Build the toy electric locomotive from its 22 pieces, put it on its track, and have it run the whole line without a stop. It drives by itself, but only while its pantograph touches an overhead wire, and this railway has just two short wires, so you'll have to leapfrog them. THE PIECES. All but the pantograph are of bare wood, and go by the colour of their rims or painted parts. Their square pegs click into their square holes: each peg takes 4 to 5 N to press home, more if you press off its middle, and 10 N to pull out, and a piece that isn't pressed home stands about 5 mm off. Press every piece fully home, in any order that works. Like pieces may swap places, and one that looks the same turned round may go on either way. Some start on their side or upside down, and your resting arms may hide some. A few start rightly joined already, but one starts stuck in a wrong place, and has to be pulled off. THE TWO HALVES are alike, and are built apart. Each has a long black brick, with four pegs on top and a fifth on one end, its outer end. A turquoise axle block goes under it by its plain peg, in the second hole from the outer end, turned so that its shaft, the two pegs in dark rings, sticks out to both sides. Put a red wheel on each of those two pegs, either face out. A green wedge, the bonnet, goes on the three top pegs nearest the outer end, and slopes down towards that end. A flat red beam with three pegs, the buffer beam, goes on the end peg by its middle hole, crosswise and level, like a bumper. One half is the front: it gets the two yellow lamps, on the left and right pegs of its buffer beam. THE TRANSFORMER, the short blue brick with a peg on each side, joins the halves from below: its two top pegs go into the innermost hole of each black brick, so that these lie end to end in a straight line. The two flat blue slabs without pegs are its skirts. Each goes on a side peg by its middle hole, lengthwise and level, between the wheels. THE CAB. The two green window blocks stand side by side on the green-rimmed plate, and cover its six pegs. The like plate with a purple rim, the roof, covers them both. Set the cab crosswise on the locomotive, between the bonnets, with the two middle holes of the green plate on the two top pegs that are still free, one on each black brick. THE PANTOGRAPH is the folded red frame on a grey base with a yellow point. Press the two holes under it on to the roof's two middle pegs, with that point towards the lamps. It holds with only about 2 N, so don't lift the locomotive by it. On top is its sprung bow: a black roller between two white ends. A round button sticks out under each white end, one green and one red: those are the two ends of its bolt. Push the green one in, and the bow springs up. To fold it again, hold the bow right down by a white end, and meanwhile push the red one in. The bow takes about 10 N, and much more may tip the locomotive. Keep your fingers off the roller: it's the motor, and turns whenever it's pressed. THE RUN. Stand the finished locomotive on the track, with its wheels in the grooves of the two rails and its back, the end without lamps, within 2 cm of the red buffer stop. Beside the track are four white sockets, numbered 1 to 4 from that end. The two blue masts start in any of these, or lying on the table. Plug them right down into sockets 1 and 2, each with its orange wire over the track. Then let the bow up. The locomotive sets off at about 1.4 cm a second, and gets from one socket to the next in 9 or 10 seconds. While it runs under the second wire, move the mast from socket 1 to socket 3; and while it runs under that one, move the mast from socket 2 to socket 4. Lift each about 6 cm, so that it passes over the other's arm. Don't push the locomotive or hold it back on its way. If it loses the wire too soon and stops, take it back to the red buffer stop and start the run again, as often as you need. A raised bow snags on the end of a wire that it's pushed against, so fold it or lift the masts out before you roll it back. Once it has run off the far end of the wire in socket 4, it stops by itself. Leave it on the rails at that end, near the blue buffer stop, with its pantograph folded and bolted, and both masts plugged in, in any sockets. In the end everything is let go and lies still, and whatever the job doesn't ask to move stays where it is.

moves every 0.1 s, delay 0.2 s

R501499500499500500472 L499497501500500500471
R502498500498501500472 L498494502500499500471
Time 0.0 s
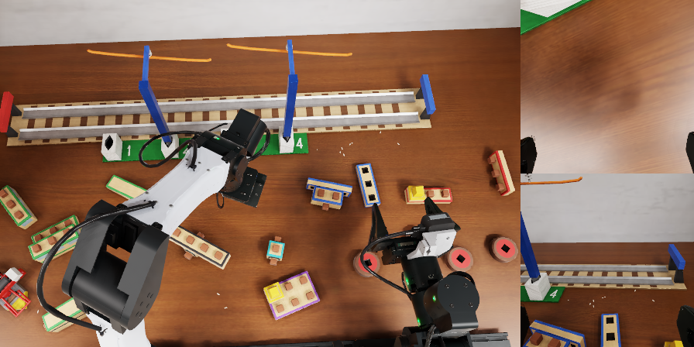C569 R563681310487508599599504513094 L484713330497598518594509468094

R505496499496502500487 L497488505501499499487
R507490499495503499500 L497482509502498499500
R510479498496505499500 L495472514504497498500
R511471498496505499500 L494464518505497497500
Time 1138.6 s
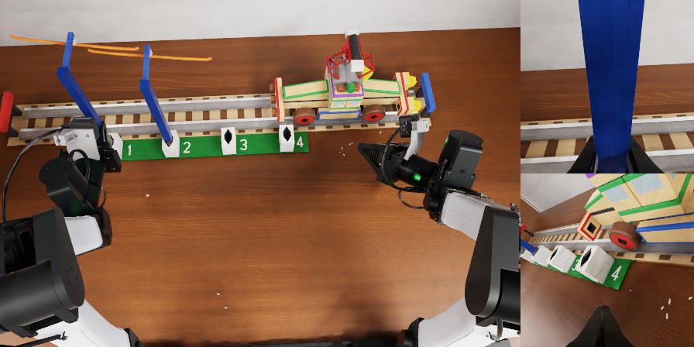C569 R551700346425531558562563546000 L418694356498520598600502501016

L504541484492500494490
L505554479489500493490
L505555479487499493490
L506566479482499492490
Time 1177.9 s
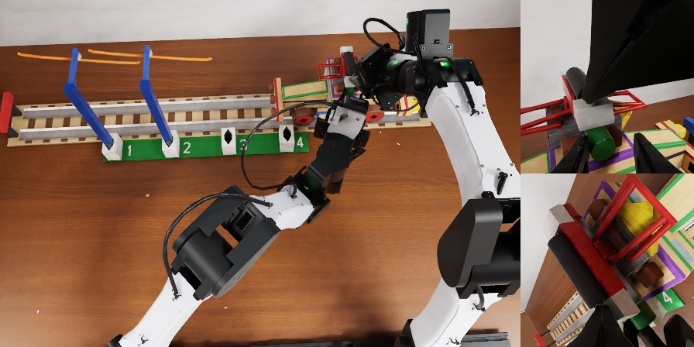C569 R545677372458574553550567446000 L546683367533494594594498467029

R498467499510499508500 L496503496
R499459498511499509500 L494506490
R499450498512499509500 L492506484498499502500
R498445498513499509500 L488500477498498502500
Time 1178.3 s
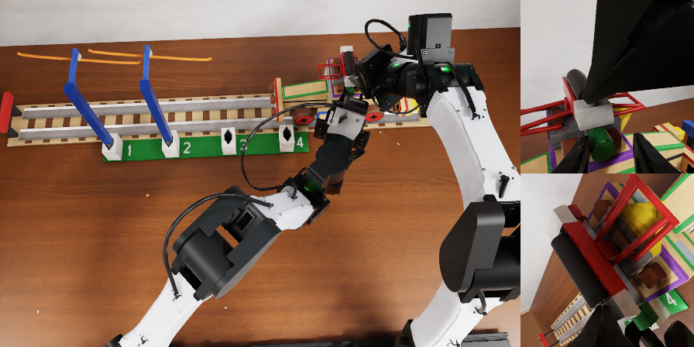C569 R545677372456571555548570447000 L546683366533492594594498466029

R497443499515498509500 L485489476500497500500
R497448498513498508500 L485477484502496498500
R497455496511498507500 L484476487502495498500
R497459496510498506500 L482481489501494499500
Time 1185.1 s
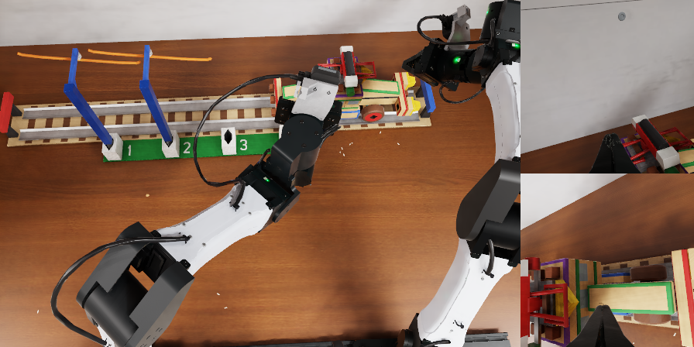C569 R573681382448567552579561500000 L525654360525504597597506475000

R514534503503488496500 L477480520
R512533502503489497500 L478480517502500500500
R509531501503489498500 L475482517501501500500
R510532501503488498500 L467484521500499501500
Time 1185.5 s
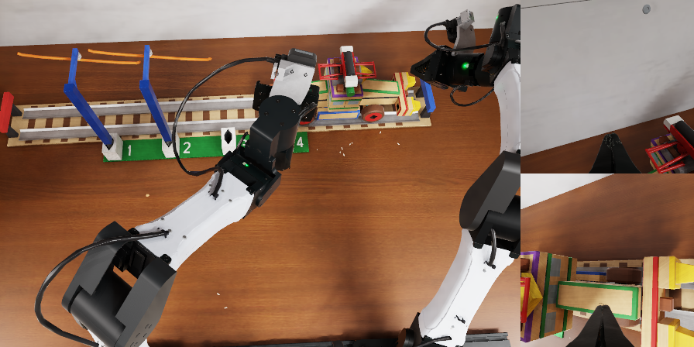C569 R579686383447568550582556511000 L515653366522508597597509478000

R508530500501490499500 L475483517
R506531500500492500500 L476483515501500500500
R503531500500493500500 L474485515500501500500
R503532500500493501500 L464484518500499500500
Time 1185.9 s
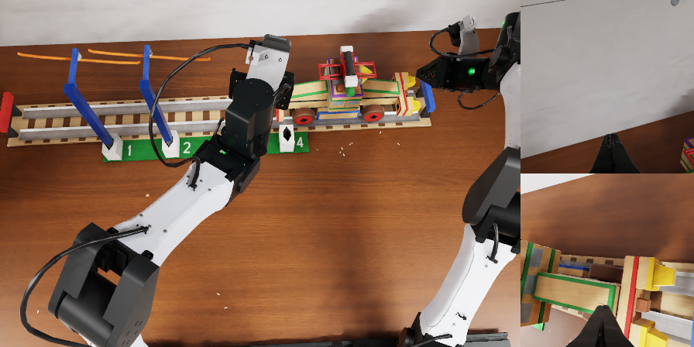C569 R583689383445568549583552520000 L504653371518512598597511481000

R502531500499494501500 L474482515
R501533500498496502500 L475483512501500499500
R499533501498497502500 L473485511500501500500
R497535500498497503500 L463485513500499500500
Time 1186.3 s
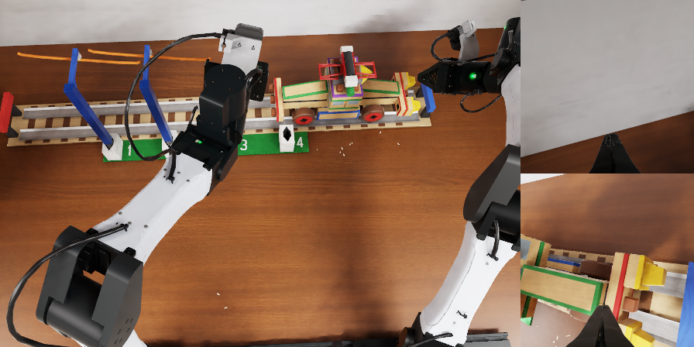C569 R585693383445568548583550525000 L493653374515516598598512483000

R496537497496498503500 L472483512
R495541494494498504500 L474483510501500499500
R495542493493498504500 L472485508500501500500
R495541493493498504500 L462485509499500500500
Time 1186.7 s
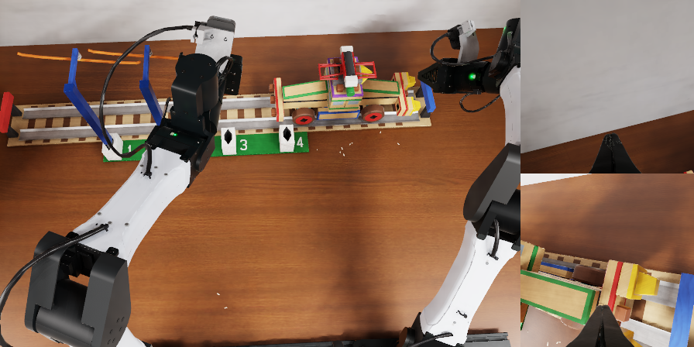C569 R585694384445567550583548528000 L482653377511520597598513486000

R495540493493498504500 L471483508
R495538493493498504500 L473482506502500499500
R495536493493498504500 L472485505500500499500
R495534493494498504500 L462486505499499499500
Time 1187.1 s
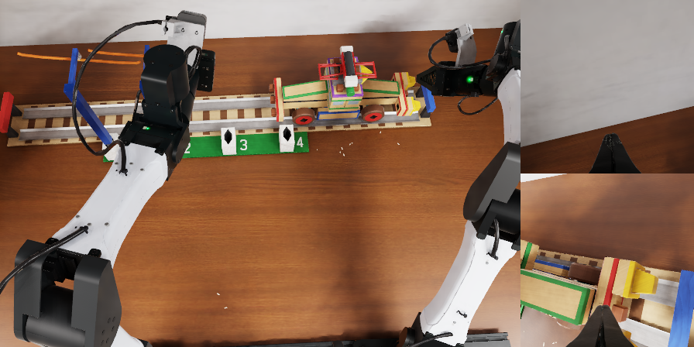C569 R585696384445567550583548528000 L470653378508525597598514488000

R495534494494499504500 L471484505
R495534493494499504500 L472483503502500498500
R495532493493499504500 L471484501500500499500
R495531493493499504500 L461485500499499499500
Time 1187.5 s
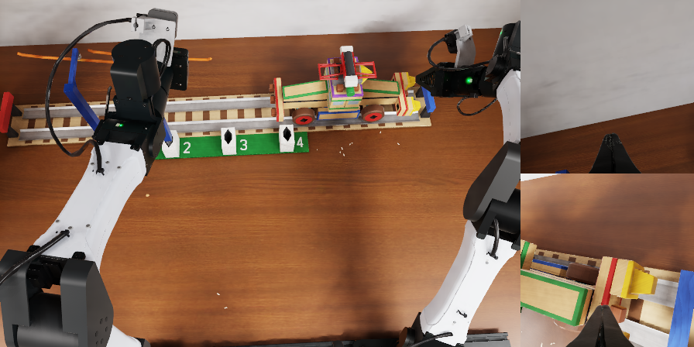C569 R585697384445567550583548528000 L458654378504529596599514491000

R495529493493499504500 L471483502
R495529493493499504500 L473483500502500498500
R495529493493499504500 L471485497501500498500
R495529493493499504500 L462486495500499498500
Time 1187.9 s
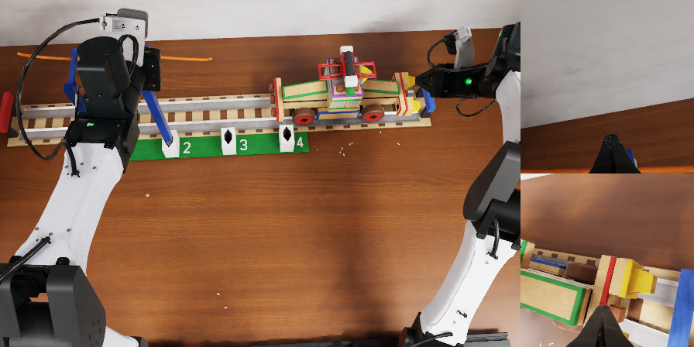C569 R585697384445567550583548528000 L447654376501534594599513494000

R495529494494499504500 L472485498
R495527494494499504500 L474485497501500498500
R496520495496499503500 L472486494500500498500
R497511497498499502500 L463485491500499497500
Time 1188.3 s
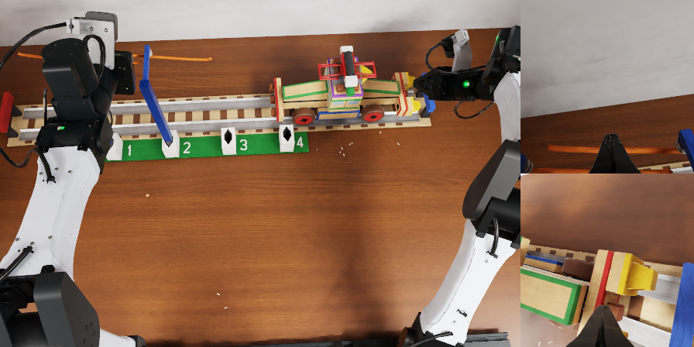C569 R585701384444567548582550527000 L435654374498537593599511497000

R498509498 L472482495
R498509498 L475482493502500498500
R498509498 L474485490501500497500
R498509498 L465485486500499497500
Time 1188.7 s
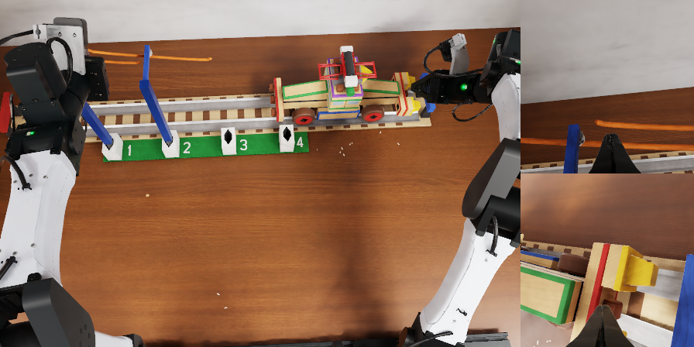C569 R584702383443567547582551526000 L424654369496541591600509501000

R498509498 L474484492
R498509498 L476483491502500498500
R498509498 L475484487501500497500
R498509498 L470484485501499497500
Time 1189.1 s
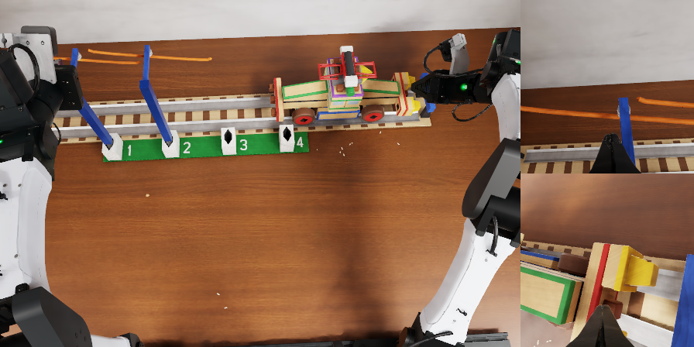C569 R584702383443567547582551526000 L414654364493545589600506504000

R498509498 L469487486502498497500
R498509498 L471493487502499497500
R499508498 L475509492502500497500
R500505499 L479523497501501497500
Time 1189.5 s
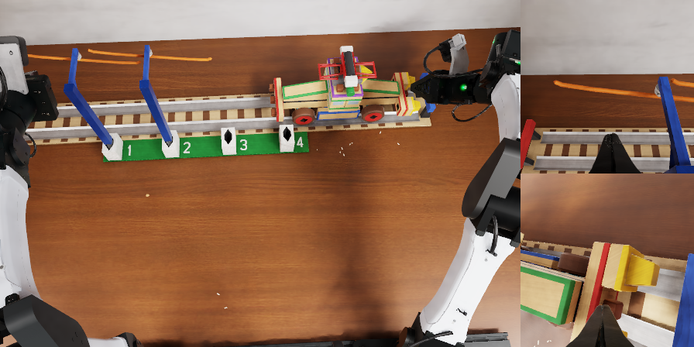C569 R584703383442567546581552526000 L404653357491548587600503509000

L489527501500502496500
L494538504498502496500
L495546507499502497500
L494559508497501496500
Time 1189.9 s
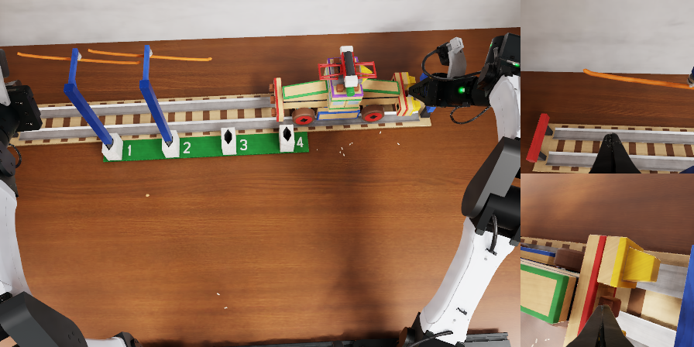C569 R584705382442567545581553526000 L398656355490545589599502511000

L495552505495501496500
L496552503495501496500
L497549502497501497500
L497558501497501497500
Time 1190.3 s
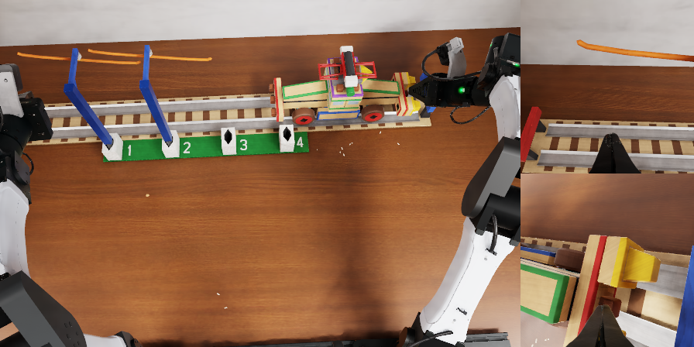C569 R584705382442567545581553526000 L397667356490545589599502510000

L498552500495501496500
L500551497495501496500
L501545497497501497500
L501548496497501497500
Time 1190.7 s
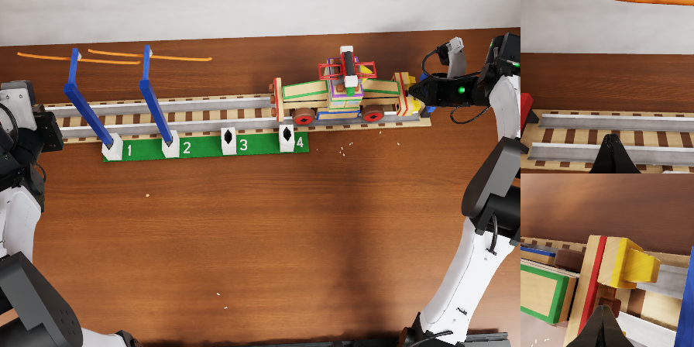C569 R584705383442567545581553526000 L397678356490545589599502510000

L501543496496501496500
L501538496496501496500
L501531496497501497500
L501531496497501497500
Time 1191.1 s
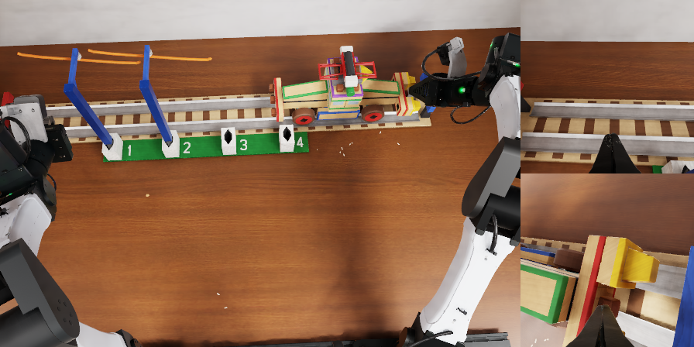C569 R584705383442567545581552526000 L398687355490545589599502510000

L502531495497501497500
L501529496497501497500
L500526497497501497500
L500524497497501497500
